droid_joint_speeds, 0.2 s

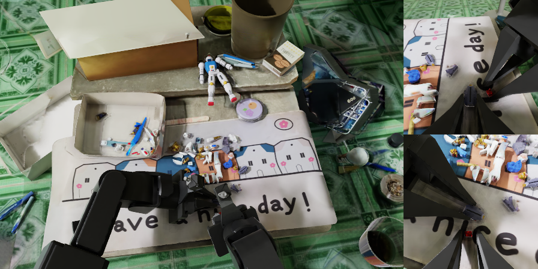R joints -20 5 42 -90 -13 -17 62, 458 13 13, 58 27 -77, 43 -90 0, 18. L joints 41 -15 -31 50 6 -73 -4, 490 36 15, 4 -87 -49, -100 -4 0, 16. Camera 250 55 787, 47 0 -88, 0 -100 0

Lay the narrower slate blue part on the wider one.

[-0.05, 0.03, -0.01, -0.24, 0.03, -0.02, 0.30, 0.81, 0.00, 0.00, 0.00, 0.00, 0.00, 0.00, 0.00, 0.88]
